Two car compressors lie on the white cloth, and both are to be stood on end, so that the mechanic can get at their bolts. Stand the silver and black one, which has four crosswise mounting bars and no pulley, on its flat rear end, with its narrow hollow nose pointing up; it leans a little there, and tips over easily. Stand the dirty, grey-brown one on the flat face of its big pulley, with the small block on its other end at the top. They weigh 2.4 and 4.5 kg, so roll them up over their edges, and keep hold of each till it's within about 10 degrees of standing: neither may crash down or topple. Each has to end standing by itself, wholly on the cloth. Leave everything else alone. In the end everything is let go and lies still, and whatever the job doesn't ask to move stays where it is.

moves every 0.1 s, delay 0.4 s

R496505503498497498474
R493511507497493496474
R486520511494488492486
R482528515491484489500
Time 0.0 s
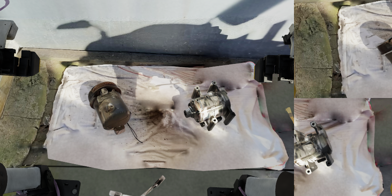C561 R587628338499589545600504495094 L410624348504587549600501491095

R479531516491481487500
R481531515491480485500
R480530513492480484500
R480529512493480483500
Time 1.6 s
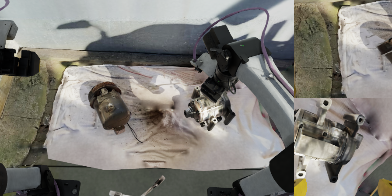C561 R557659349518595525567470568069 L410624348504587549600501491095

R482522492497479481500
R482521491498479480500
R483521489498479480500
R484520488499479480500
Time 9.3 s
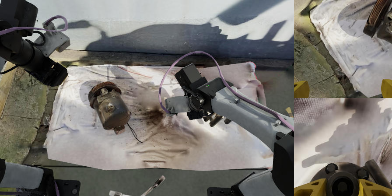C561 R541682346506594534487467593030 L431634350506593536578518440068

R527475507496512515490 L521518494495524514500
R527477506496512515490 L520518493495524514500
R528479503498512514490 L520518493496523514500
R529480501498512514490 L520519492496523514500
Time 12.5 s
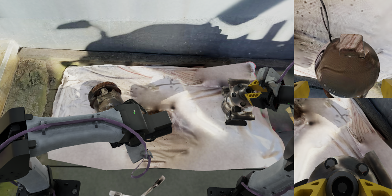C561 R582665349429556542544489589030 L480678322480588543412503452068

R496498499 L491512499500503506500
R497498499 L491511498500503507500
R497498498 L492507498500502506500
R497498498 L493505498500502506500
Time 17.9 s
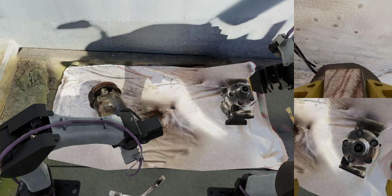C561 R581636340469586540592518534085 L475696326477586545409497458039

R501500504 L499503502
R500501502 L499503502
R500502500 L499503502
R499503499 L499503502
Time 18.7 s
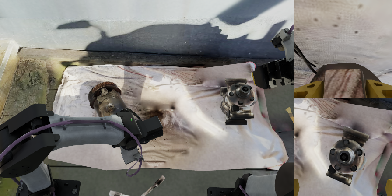C561 R584633344475585547593508535085 L475696326477586545409497458039

R499502499 L499503502
R499502499 L499503502
R499501499 L499503502
R499501499 L499503502
R499501499 L499498502498499499490
L500493501496499498490
R499501499 L500488502493498496490
L502483504491497494490
L505477507490495493490
L508471510490493492490
L513466515491490492490
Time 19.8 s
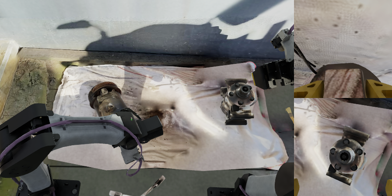C561 R584634344475585547593509535085 L475696326477587543409497458039

L518461520494488492490
L520457526496485492490
L520452530498485492490
L519450534500483492490
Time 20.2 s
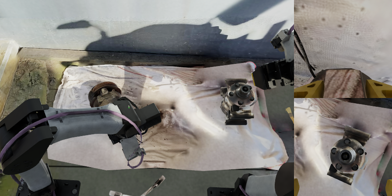C561 R584634343474585546593509535085 L475695326480594527413495451039

L517451537502483492490
L513452538503482492490
L510453540504481491490
L506453541505481491490
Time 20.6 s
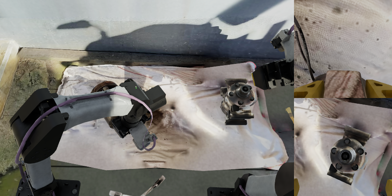C561 R584634343474585546593509535085 L482692329483598507424492435039

L502454542505480491490
L497454542505479490490
L494454542506479490490
L488454541506478489490
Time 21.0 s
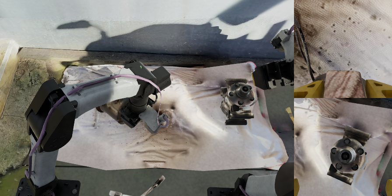C561 R584634343474585546593509535085 L489687335491599495440491420039

L484455540506478489490
L477455537506479487490
L471454535505479486490
L462453530505484483490
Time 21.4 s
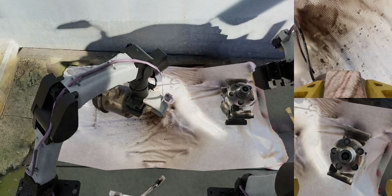C561 R584634343474585546593509535085 L494682343504599489458492410039

L453452526506487482490
L447455522507490482490
L446460518507492483490
L448467513506496486490
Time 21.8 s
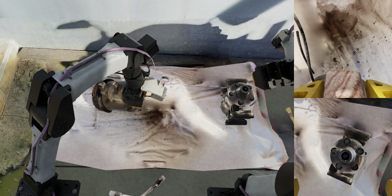C561 R584634343474585546593509535085 L494677349521597485472491404039

L453475508505498488490
L460482504504500489490
L465487501503500489490
L469490500503501490490
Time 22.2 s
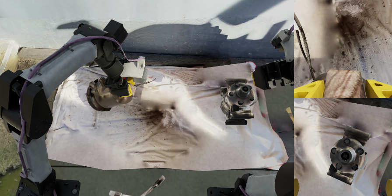C561 R584634343474585546593509535085 L484668355547587487481495402039

L472493499503502490490
L475496498503502492490
L478498497503503493490
L483500495504504494490
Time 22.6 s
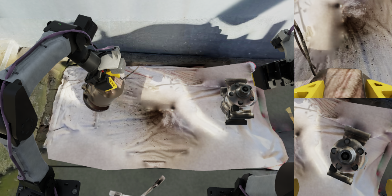C561 R584634343474585546593509535085 L472662358563577488485497401039

L488501495504505494490
L496501494505507496490
L501502494505508497490
L504503494505509496490
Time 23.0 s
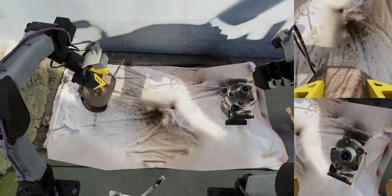C561 R584634343474585546593509535085 L463661360573568489489496401039

L506502494505509496490
L507502495505509494490
L507503495505509494490
L508503496505508494490
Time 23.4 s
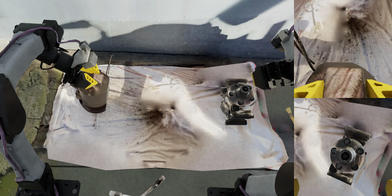C561 R584634343474585546593509535085 L457661361576565491492496400039

L509503496504508494490
L510503496504508495490
L512503497504508496490
L512503497505508497490
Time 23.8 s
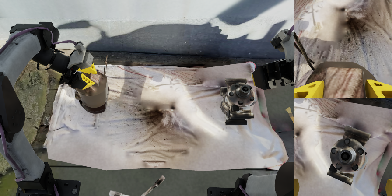C561 R584634343474585546593509535085 L454661360578562491491496400038

L513503497505508497490
L513503497505508497490
L513503498505508497490
L513503497505508497490
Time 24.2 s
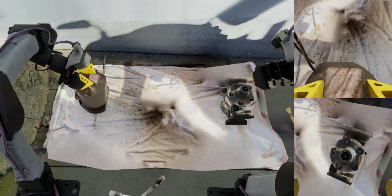C561 R584634343474585546593509535085 L454661360579561491491497400038

L513503497505508497490
L513503497505507498490
L513503497505507498490
L513503497505507498490
L513503497504507498490
L513503497504507498490
L507501498502504499490
L500500500500500500490
L501500500500500500540
L502500500501501500540
L504500499501502500540
L505497497500501499510
L506495496500501498505
L507494496
L506493497
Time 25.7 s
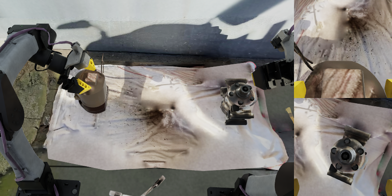C561 R584634343474585546593509535085 L453662361578561492491498400078

L505493497
L504489498499498499500
L503485499498495501500
L500477500497490503500
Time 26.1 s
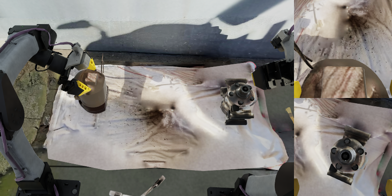C561 R584634343474585546593509535085 L452662361578562492491498400084

L497469501497485505500
L493462503498480508500
L490459505498476510500
L486461506497474510500
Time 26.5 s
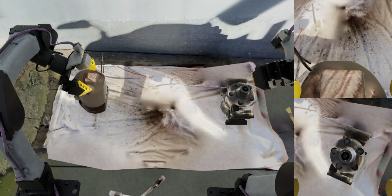C561 R584634343474585546593509535085 L453662361578562491493495400084

L484464506496472510500
L480468505496471509500
L477470505496470509500
L474471503497469509500
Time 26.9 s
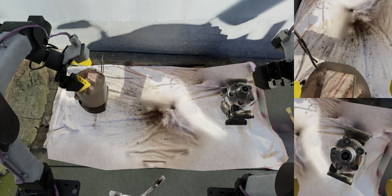C561 R584634343474585546593509535085 L452652360575567502510492401084

L472471503497469508500
L468474502498469508500
L465475501498469508500
L470481501499474507500
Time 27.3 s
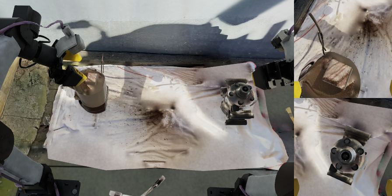C561 R584634343474585546593509535085 L448644360567573515534488407084

L476484501500480506500
L481487502501484505500
L482487502501486504500
L483486502502487504500
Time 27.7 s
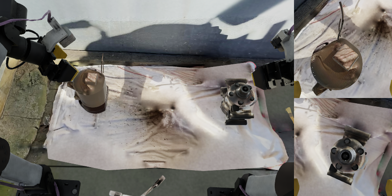C561 R584634343474585546593509535085 L441638359555579528558487420084

L484485502504489504500
L488486503505492504500
L490487503505494503500
L491488504505495503500
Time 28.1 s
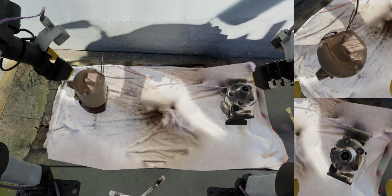C561 R584634343474585546593509535085 L437637358549582531569486429084

L492488505505496502500
L492488505506496502500
L493488505506496502500
L494490505505497502500
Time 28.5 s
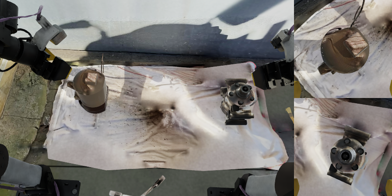C561 R584634343474585546593509535085 L435637358546583532572486432084

L496491505505498502500
L497495504503499501500
L499499503
hold
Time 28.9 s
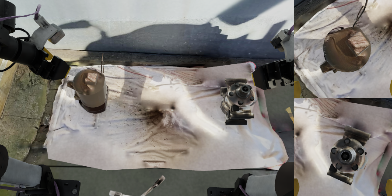C561 R584634343474585546593509535085 L434635358545583534574488434084

hold
hold
hold
hold
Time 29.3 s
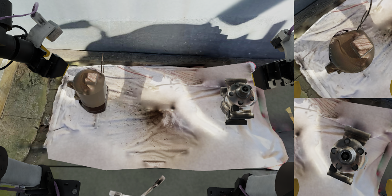C561 R584634343474585546593509535085 L433633359543582538575491434084

hold
hold
hold
hold
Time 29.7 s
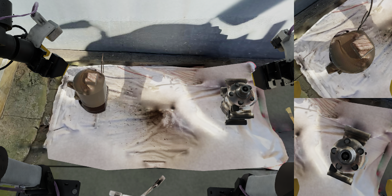C561 R584634343474585546593509535085 L433633359543582538575491434084

hold
hold
hold
hold
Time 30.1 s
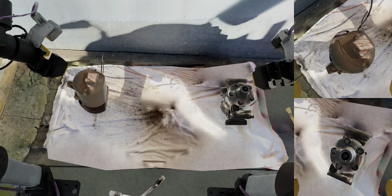C561 R584634343474585546593509535085 L433633359543582538575491434084

hold
hold
hold
hold
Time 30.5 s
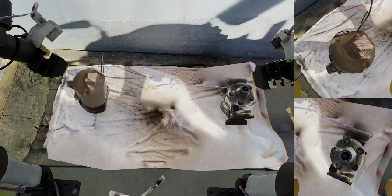C561 R584634343474585546593509535085 L433633359543582538575491434084

done
